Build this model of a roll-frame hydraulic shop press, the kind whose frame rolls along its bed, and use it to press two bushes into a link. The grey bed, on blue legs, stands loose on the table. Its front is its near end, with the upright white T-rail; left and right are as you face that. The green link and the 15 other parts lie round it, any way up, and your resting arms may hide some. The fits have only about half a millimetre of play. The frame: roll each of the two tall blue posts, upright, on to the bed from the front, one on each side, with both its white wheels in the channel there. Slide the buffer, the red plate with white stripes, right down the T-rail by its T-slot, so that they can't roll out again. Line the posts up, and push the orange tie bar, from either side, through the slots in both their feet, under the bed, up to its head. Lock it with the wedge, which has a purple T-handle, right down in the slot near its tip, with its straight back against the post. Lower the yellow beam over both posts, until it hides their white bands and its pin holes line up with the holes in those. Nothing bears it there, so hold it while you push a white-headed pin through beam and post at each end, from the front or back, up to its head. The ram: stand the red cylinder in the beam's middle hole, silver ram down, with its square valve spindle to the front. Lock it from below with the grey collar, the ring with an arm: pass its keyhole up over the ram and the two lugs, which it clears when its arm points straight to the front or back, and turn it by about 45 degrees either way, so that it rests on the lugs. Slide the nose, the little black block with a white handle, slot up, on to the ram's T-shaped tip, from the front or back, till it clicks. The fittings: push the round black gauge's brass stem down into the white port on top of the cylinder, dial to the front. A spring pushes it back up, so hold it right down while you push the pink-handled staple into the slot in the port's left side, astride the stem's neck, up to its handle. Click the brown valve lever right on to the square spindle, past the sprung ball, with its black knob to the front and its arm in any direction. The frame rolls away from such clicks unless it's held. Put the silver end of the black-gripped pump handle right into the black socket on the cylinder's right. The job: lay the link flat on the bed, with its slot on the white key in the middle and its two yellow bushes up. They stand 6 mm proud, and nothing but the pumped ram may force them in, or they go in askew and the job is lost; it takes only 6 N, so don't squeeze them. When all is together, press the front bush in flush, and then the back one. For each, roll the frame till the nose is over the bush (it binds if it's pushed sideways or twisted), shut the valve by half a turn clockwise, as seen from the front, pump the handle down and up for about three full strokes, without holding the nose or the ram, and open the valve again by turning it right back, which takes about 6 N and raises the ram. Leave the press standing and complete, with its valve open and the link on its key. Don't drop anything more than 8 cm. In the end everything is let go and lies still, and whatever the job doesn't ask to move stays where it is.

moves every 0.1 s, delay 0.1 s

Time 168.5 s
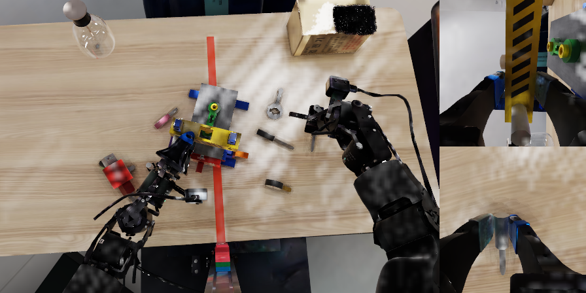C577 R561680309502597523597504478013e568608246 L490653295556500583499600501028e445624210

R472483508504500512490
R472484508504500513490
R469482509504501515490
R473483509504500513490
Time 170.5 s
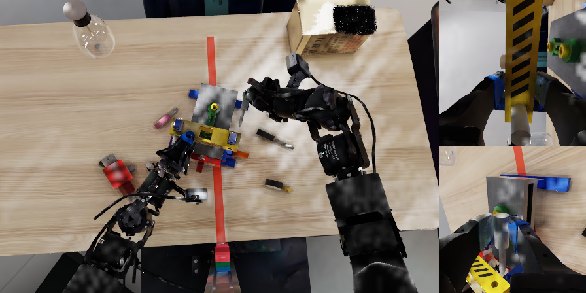C577 R516656317440570539569569481013e557617242 L490653295556500583499600501028e445624210

R493495498
R495496495
R496497494
R498498497
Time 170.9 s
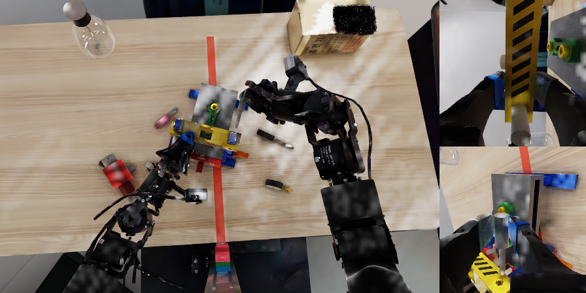C577 R514655316439569539568571482013e555618241 L490653295556500583499600501028e445624210

R499498500
R500497501
R500497502
R500497502
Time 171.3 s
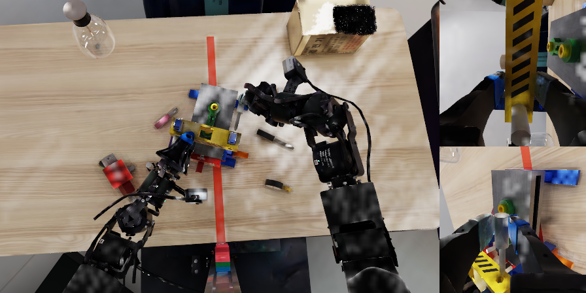C577 R514655315439569539568571482014e555619240 L490653295556500583499600501028e445624210

R500497502
R500498501
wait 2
R498498501
R497498501500499499490
R496497501
R495497501501498499490
R496499497
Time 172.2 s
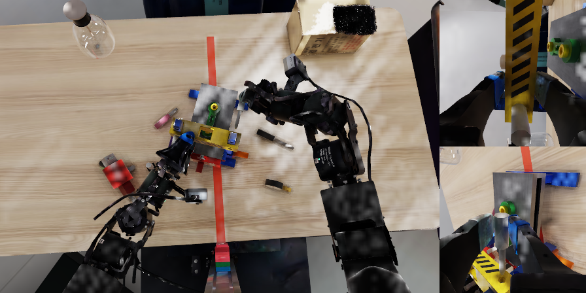C577 R514654316439569540568571482014e555619240 L490653295556500583499600501028e445624210

R498501494500500500490
R499502493
R500504493
R499502494
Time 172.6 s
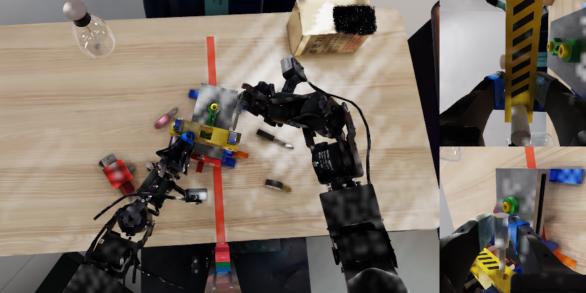C577 R513653314439569539568571483014e555619239 L490653295556500583499600501028e445624210

R500502494
R499502494
R499503494
R499502494
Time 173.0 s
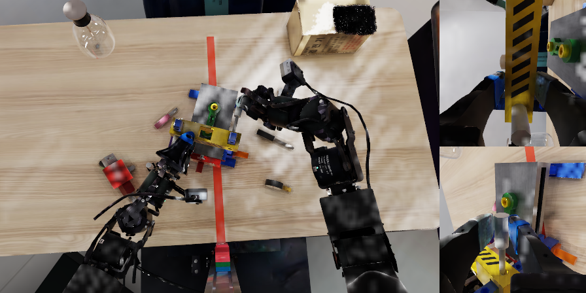C577 R512654312439569539569571483014e555620237 L490653295556500583499600501028e445624210

R498502493
R497501492
R497501492
R497501492
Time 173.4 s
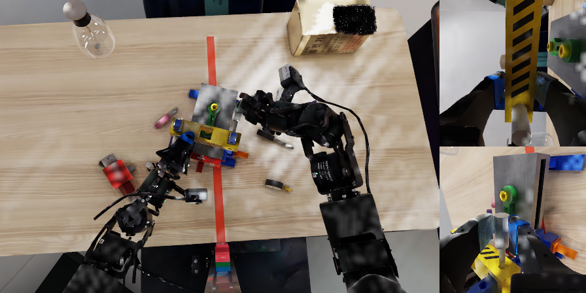C577 R512654310439569539569570483014e556621235 L490653295556500583499600501028e445624210

R497501491
R497501491
R497501492
R498501492
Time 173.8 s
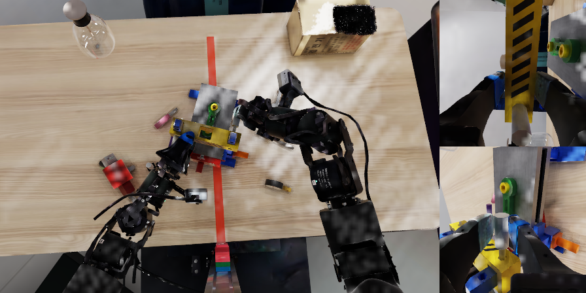C577 R511654307439569539569570483014e556621233 L490653295556500583499600501028e445624210

R497501492
R497501492
R498501493
R497501493
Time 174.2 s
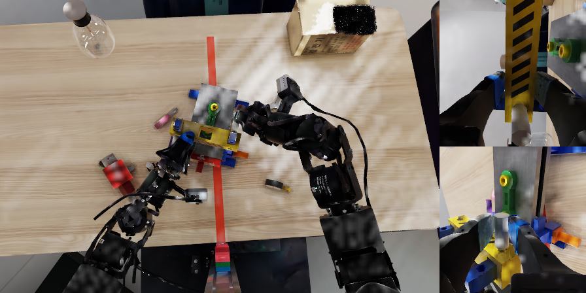C577 R510654304439569539569570483014e556622230 L490653295556500583499600501028e445624210

R497501493
R498501495
R499501497
R498501497
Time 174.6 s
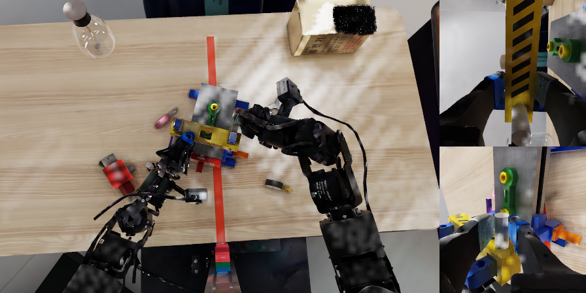C577 R510654303440569540569570483014e557622229 L490653295556500583499600501028e445624210

R498502497
R498502497
R499502497
R499501497
R499501498
R499501498
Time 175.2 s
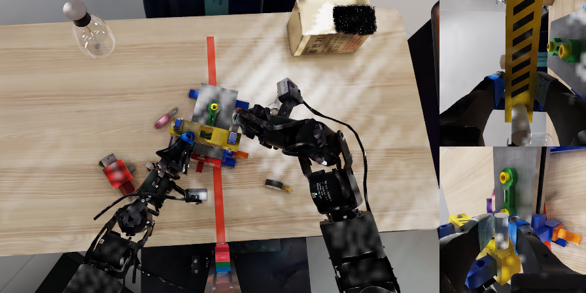C577 R510654303440569540569571483014e557622229 L490653295556500583499600501028e445624210

hold
R500501499500500500516 L500500500500500500514
R500501499500500500516 L500500500500500500514
R500501500500500499513 L500501500499500500512
R501499503 L498501501
R501498503 L498501501
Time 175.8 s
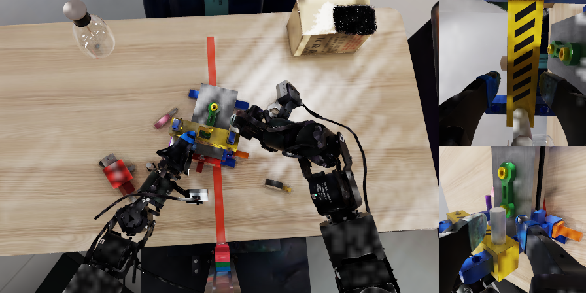C577 R510654302439569539568571482028e557622228 L491652295556500583499600501040e445624210

R501498503 L498501501
R501499502 L498501501
R506493497 L490501488
R512487492 L481501476
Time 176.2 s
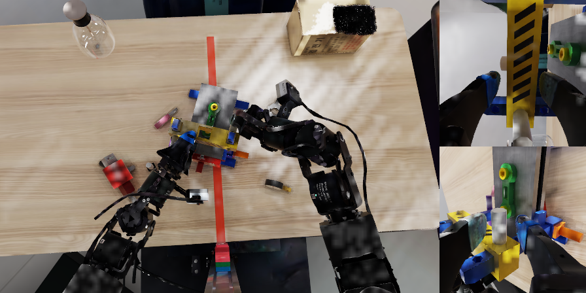C577 R511653302440569540569570483029e557622228 L490652294557499582500600501040e444623209

R510489492 L483503477
R511491493 L476503484496503504525
R511489491 L469499488495505506525
R512489492 L466498492495504508514
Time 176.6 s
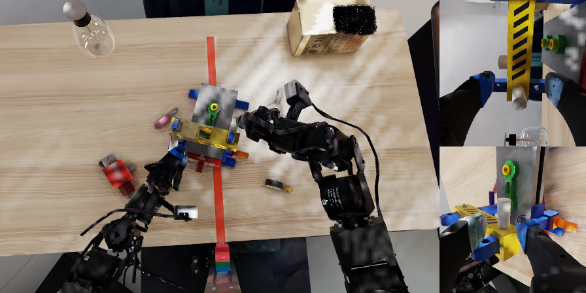C577 R514649300440569540569570484029e560622226 L484652287558503581498600498057e439620204

R507495496 L467498492493507509500
R503499498e495503498 L465497493490509511500e472476497
R501501498e493503498 L471497497493506509500e481483498
L474497497493506509500
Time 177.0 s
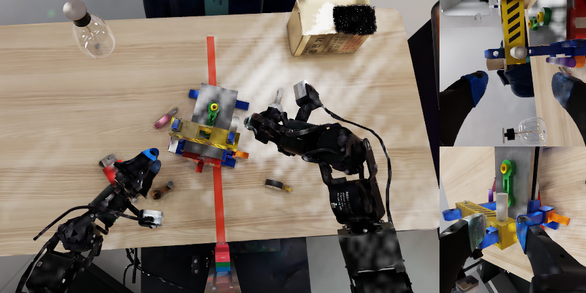C577 R517647298440570540570569483029e562621225 L471651285564518575486598488065e428611203

L474501493490510511500
L468501496489511513500
L468501498489510514500
L471502499489510514500
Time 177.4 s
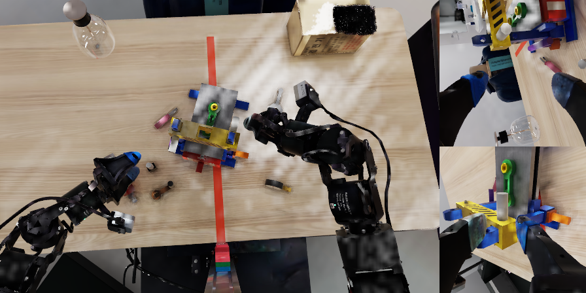C577 R517647298440569540569570483029e561622224 L460652281570541559469591473065e420603205

L472503499489510513500
L475505501490510513500
L477507501490510513500
L479508502490510513500
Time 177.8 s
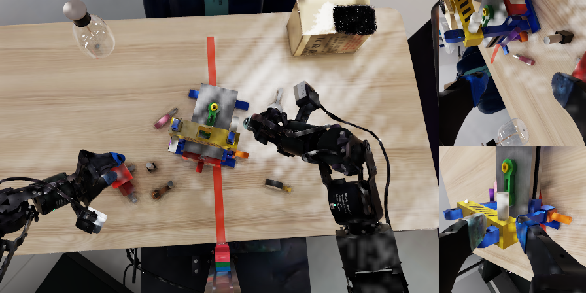C577 R516647298440569540569570483029e560622224 L452655279569559542452581465065e416599210

L480508503490510513500
Re494502500 L483510504490509512500
Re493502500 L486511505490509511500
L489512504491509510500
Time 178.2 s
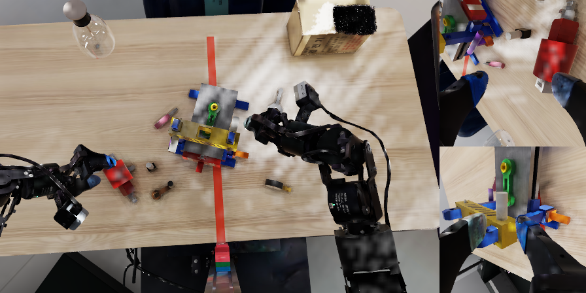C577 R517647298440569539569570483029e560622224 L444660277561576520434564460065e417599217

L492510506493508508500
L495508505494506506500
L498507505495504505500e503496518
L498506503496504504500e502494516
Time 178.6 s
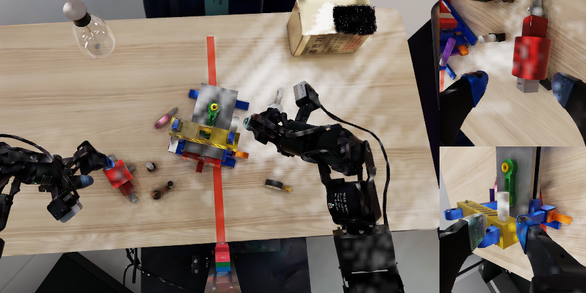C577 R516647298440569540569570483029e559622224 L441665277554584504423551461065e419601225

L496505503497504504500
L496504504498503504500
L499506502497503504500
L499507501496504503500
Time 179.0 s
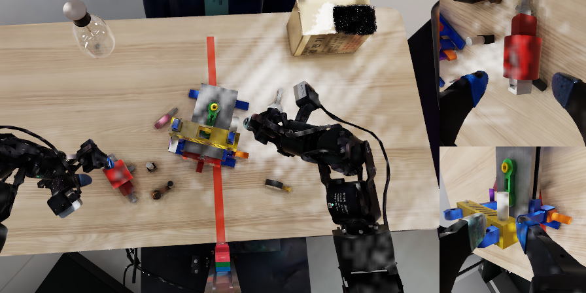C577 R516647298440569540569570483029e559622224 L439668277548587496418543462065e420600230

L500504501498502502500e502495511
L501500503e499493506
L498498502
L497498502
